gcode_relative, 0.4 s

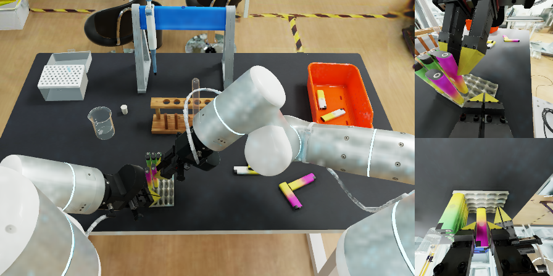R 598 125 70, -2 65 -76, -100 -3 0, 21. L 550 138 20, 31 -64 -71, -90 -43 -1, 0. Camera 66 24 859, 63 -2 -78, -2 -100 1

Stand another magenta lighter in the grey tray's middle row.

T1 G91 G1 X1.0 Y1.7 Z-2.9 A0.0 B0.0 C0.0 S8.4
